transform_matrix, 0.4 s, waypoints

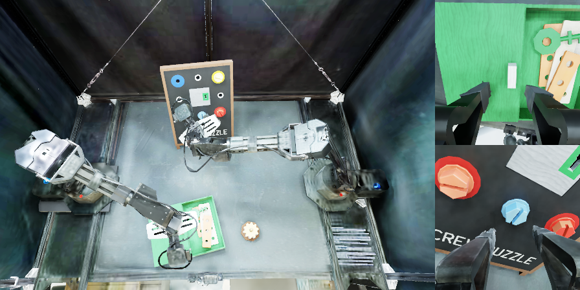R 214 29 157, 81 -1 -59, 32 -83 46, 39. L -160 111 102, 1 2 -100, 25 -97 -1, 36. Camera -286 -20 962, 44 -1 -90, -1 -100 0
right matrix: 0.498 0.318 0.807 0.214 0.555 -0.832 -0.015 0.029 0.666 0.455 -0.590 0.157; gripper: 0.039
left matrix: 0.967 0.253 0.011 -0.160 0.253 -0.967 0.017 0.111 0.015 -0.014 -1.000 0.102; gripper: 0.036

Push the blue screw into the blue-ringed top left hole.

right matrix: 0.501 0.307 0.810 0.230 0.543 -0.839 -0.018 0.032 0.674 0.449 -0.587 0.158
left matrix: 0.968 0.253 0.011 -0.160 0.252 -0.967 0.017 0.111 0.015 -0.014 -1.000 0.102
